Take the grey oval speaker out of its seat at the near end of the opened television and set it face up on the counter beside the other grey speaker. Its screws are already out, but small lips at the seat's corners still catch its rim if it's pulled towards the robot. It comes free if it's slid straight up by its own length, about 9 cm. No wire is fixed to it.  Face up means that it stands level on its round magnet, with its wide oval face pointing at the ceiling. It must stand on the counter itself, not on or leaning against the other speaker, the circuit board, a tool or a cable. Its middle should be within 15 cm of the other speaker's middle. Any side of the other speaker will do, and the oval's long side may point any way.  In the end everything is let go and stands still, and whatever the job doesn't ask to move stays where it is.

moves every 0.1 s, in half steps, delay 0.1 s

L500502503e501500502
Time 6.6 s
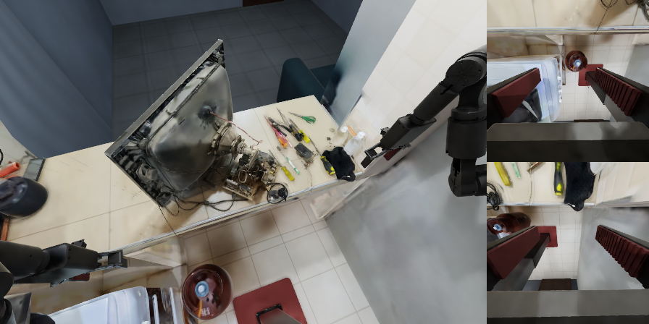C560 R617664336501600499595499531087e655631301 L408662252501600500596500530087e394634207

L497506507499502506500e502500503
L496512515498504511500e505498507
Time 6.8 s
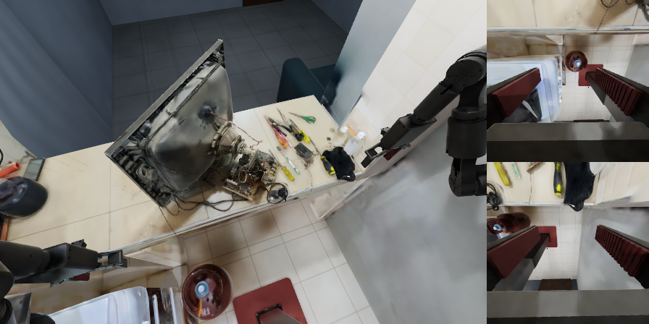C560 R617664337501600499595499531086e655631301 L407662252500600500595500530087e394634207

L493520522497506517500e507498510
L491526528496508522500e512498514
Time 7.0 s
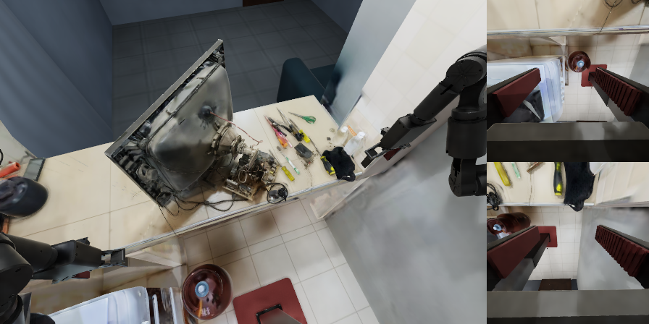C560 R617664337501600499595499531086e655631301 L407664254494600498596506528087e395634208

L490528534498510528500e514498517
L489528540498512533500e518498519
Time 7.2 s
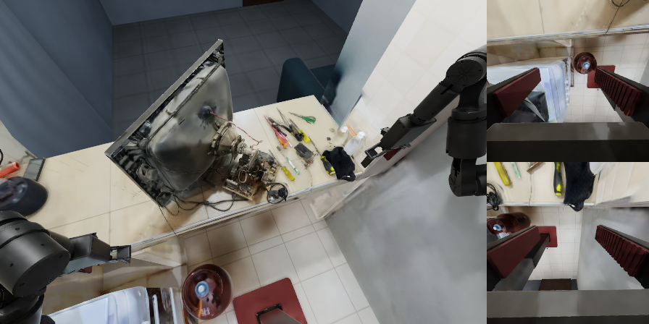C560 R617664337501600499595499531086e655631301 L405666257485599497596515525087e396633210

L483524546499516537500e520498522
L483520553501520543500e524498524
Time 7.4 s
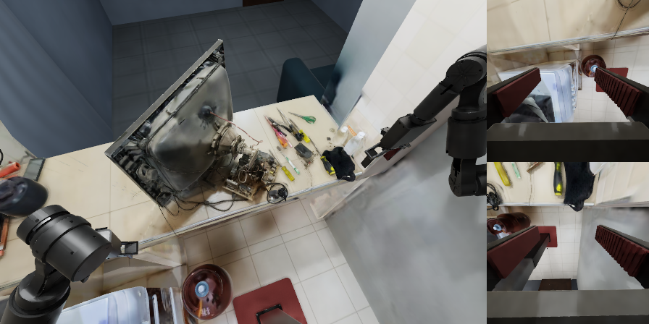C560 R617664337501600499595499531086e655631301 L404669261472596498594528520087e398633212

L486514561503522547500e527498525
L491504567505526550500e530500525
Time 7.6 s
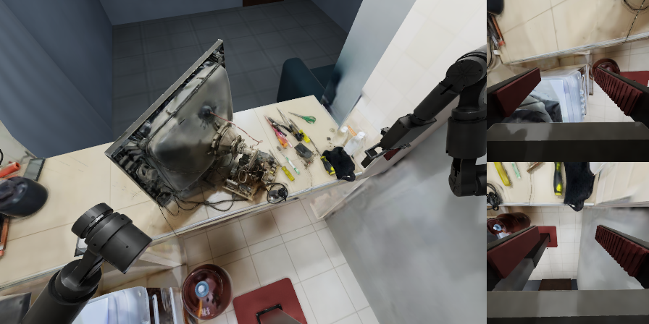C560 R617664337501600499595499531086e655631301 L402671267457590501589543514087e401633215

L497492573507530551500e532500524
L508480578509534552500e533500523
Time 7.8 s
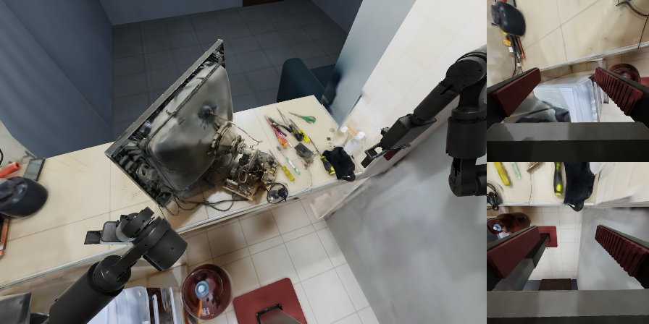C560 R617664337501600499595499531086e655631301 L401671274441580508580559506087e404633217

L521470583512536552500e532500522
L536462582513538554500e534500520
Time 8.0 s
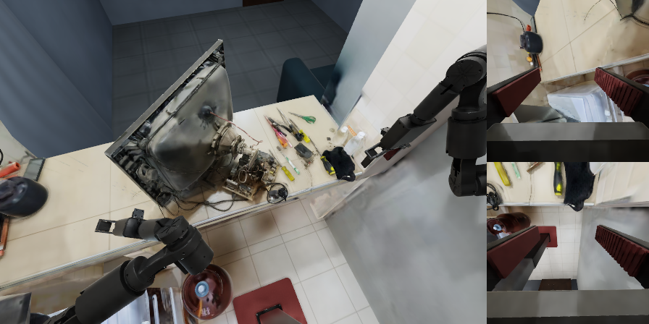C560 R617664337501600499595499531086e655631301 L402668283428567519568574499087e408633220

L552456581514540551500e533500519
L564452575514542549500e530502515
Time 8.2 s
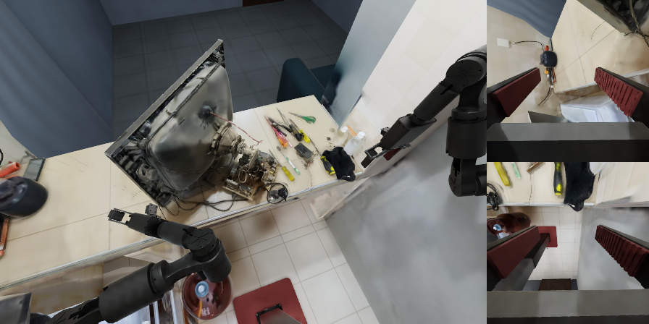C560 R617664337501600499595499531086e655631301 L406664292420550533551586495087e412633222

L576450567515540546500e529502514
L583454557515538543500e528502512
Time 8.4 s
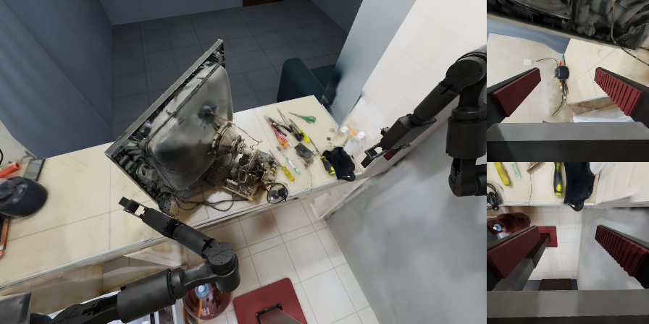C560 R617664337501600499595499531086e655631301 L411659298418537544538592493087e414633224

L585460545514536537500e526502509
L579466533512530531500e522502507
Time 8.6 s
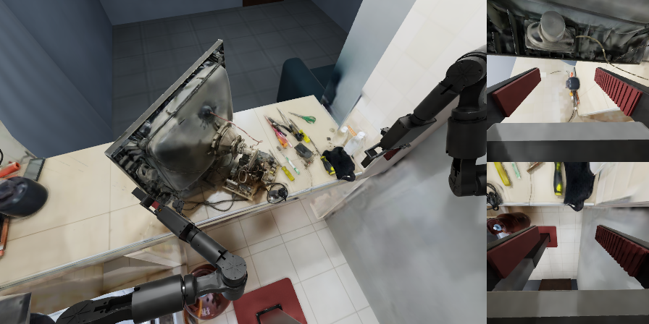C560 R617664337501600499595499531086e655631301 L422653305422518560519598495087e418633225

L569472522510524525500e519502506
L554482514507518520500e513502505
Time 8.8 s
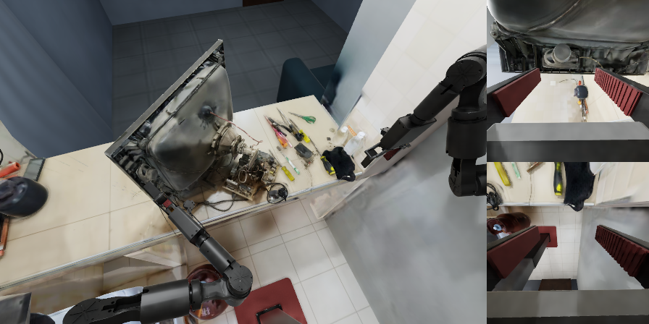C560 R617664337501600499595499531086e655631301 L429650307426509567510599498087e420634226

L530492508504510512500e507500503
L511498505e500500500
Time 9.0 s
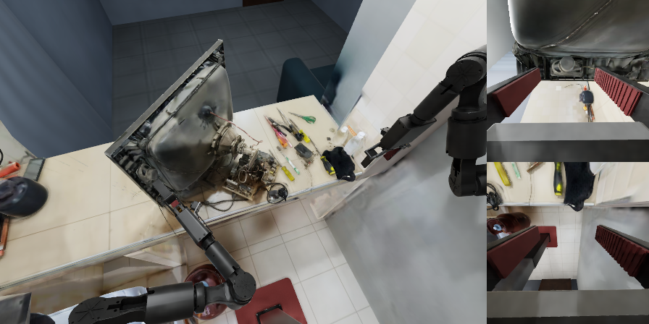C560 R617664337501600499595499531086e655631301 L435648309430502572502600500087e422634226

hold
hold
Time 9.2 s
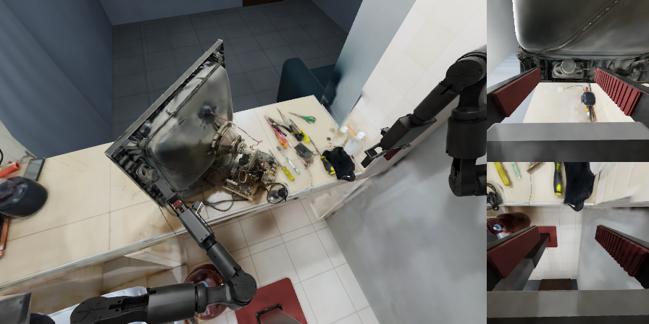C560 R617664337501600499595499531086e655631301 L436647309432500573500600501087e422634227

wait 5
L492502510500496500494
L488504521499490498494
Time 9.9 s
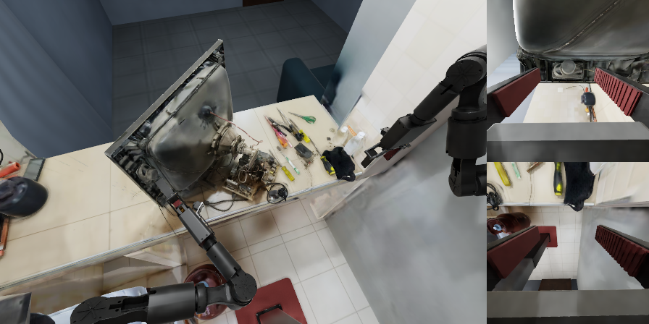C560 R617664337501600499595499531086e655631301 L436647310432499573500600501087e423634227

L487502524500488500488
L487502524500488500488
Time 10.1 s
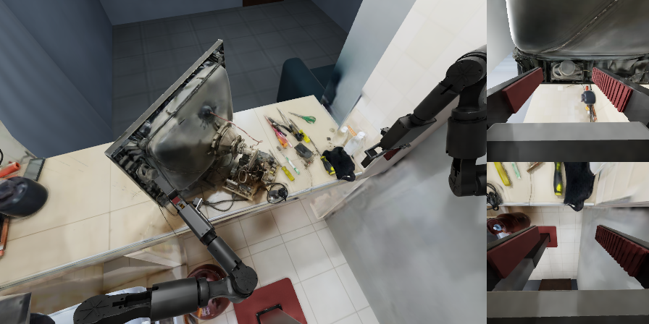C560 R617664337501600499595499531086e655631301 L435648312429499570499600500079e424633228

L493502515500492500488
L491498511502494499488
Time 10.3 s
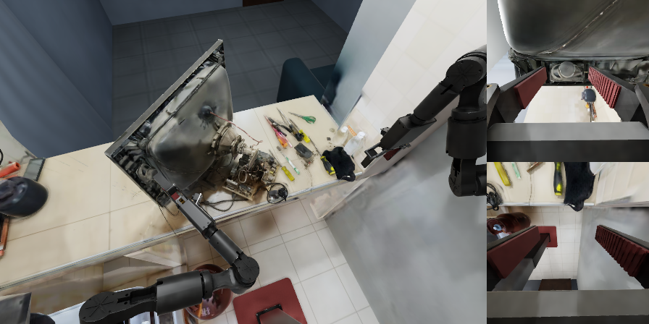C560 R617664337501600499595499531086e655631301 L434648314426499567499600500069e427633229

L481498515500492500491
L478500518500492500494
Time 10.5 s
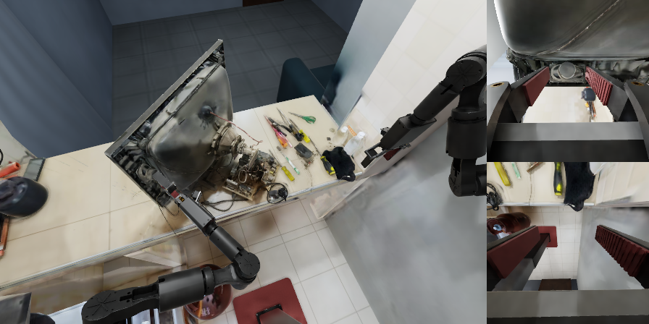C560 R617664337501600499595499531086e655631301 L432648316424499566499600500060e428633230

L486500512
L487500509
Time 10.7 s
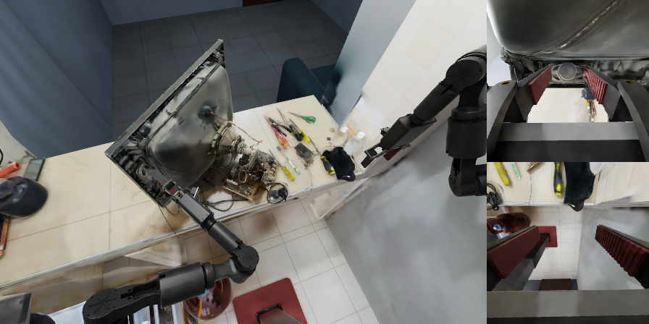C560 R617664337501600499595499531086e655631301 L430648317423499564499600500056e428632230

L485500510
L490500507500498500494
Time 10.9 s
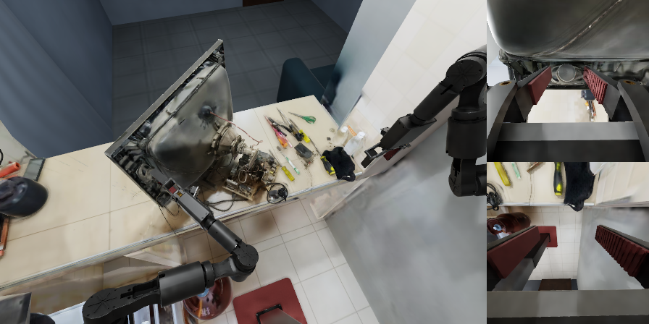C560 R617664337501600499595499531086e655631301 L430648318423500564500600500056e428632230

L497500502500498500494
L500500500500500500488
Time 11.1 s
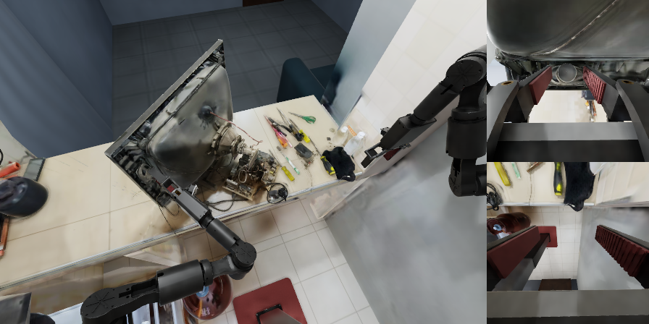C560 R617664337501600499595499531086e655631301 L428648319423499563499600500052e428632231

L500500500500500500488
L498500501500500500488
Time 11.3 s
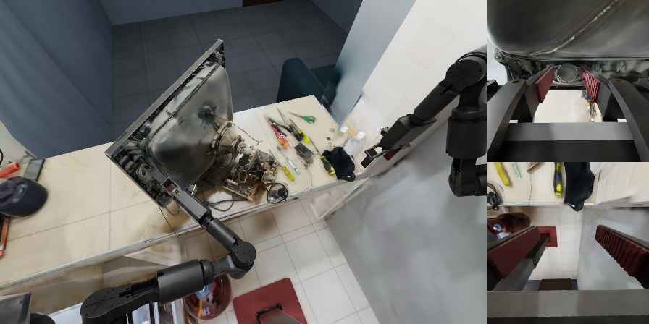C560 R617664337501600499595499531086e655631301 L428648319422499563499600500043e428632231

L500500500500500500488
L500500500500500500488
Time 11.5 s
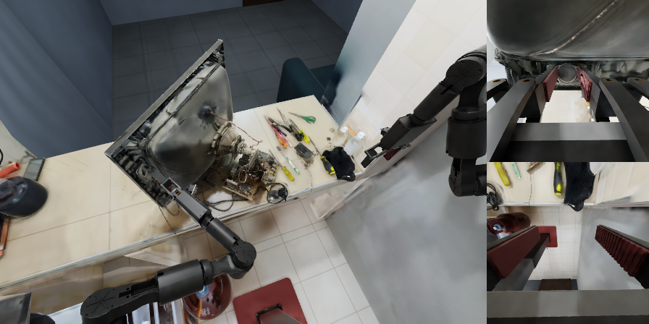C560 R617664337501600499595499531086e655631301 L428648319422499563499600500034e428632231

L500500500500500500488
L500500500500500500494
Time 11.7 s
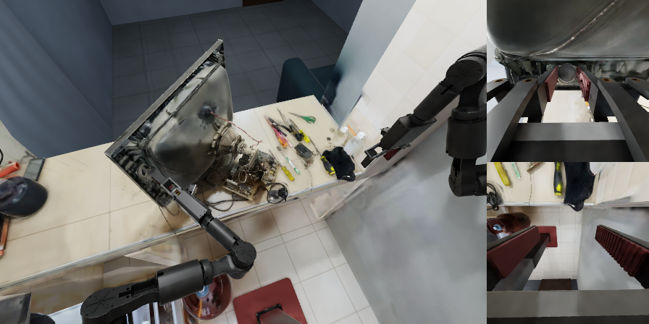C560 R617664337501600499595499531086e655631301 L428648319422499563499600500033e428632231

L500500500500500500494
L500490500500500500494
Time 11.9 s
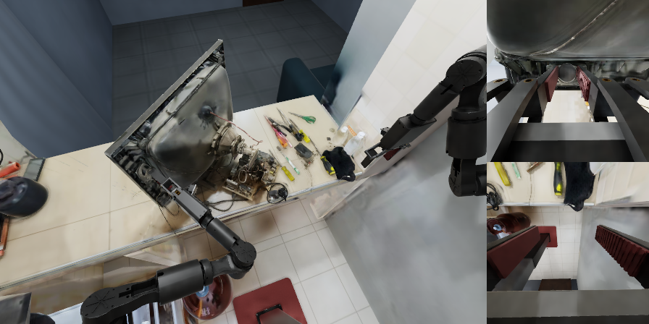C560 R617664337501600499595499531086e655631301 L428648319422499563499600500033e428632231

L500478500500500500504
L500474500
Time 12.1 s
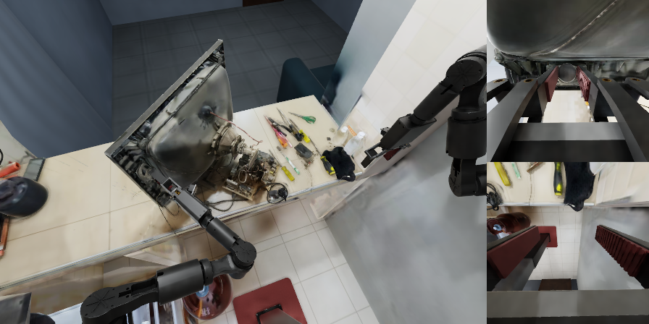C560 R617664337501600499595499531086e655631301 L428648319422500563499600499033e427631231

L500472500
L500470500
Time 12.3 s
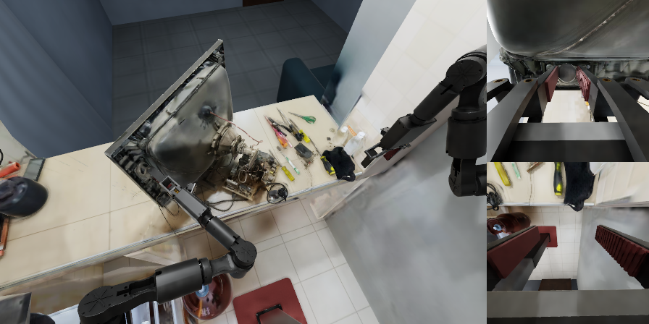C560 R617664337501600499595499531086e655631301 L428645319422500563500600500033e427631232

L501470502
L501470502
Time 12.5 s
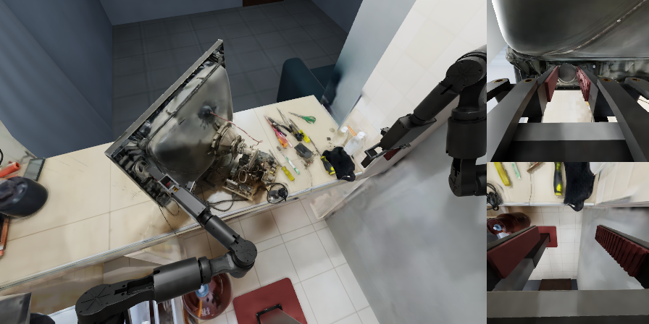C560 R617664337501600499595499531086e655631301 L428642319422500563500600499033e426630232

L501470502
L500470500
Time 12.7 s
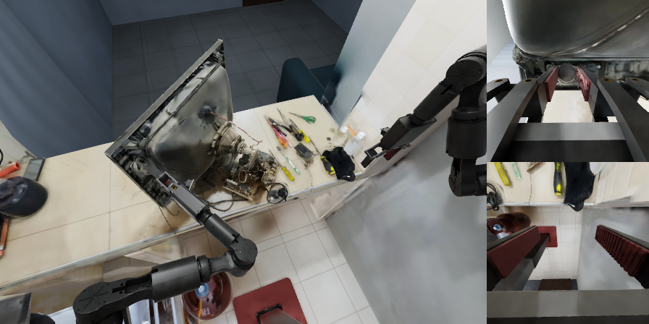C560 R617664337501600499595499531086e655631301 L428639319422500563500600499033e426628233

L500476500
L501476502
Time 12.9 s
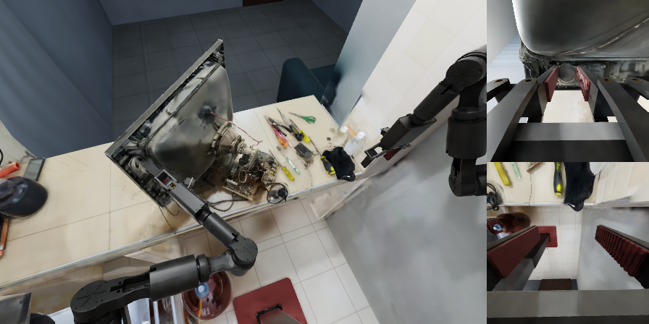C560 R617664337501600499595499531086e655631301 L428636319422500563500600500033e425627234

L500472500
L500470500
